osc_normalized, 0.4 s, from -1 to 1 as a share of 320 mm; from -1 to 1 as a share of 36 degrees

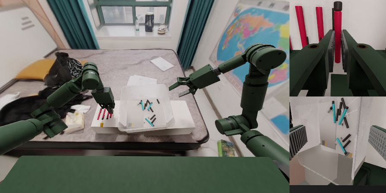R 508 -171 334, 13 64 -76, 5 -77 -64, 83. L 480 236 167, 0 0 -100, 5 -100 0, 8. Base. Head 0 50. Camera 116 1 756, 65 0 -76, 0 -100 0

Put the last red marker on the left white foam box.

[0.000, 0.000, 0.000, 0.000, 0.000, 0.000, -0.99, 0.002, -0.005, -0.026, -0.001, -0.013, -0.012, 0.92, 0.000, 0.000, 0.000, 0.000, 0.000]
